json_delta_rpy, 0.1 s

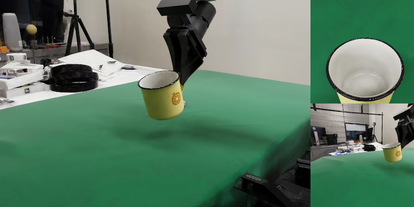R 431 72 125, -2 71 -70, 100 -2 -4, 13. Camera 30 624 260, 63 -72 -27, -75 -66 0

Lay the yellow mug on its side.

{"arm": {"position": {"x": -4.2, "y": 2.3, "z": 3.0}, "rotation": {"roll": -4.1, "pitch": -0.1, "yaw": 1.1}, "grip": 0.00}}
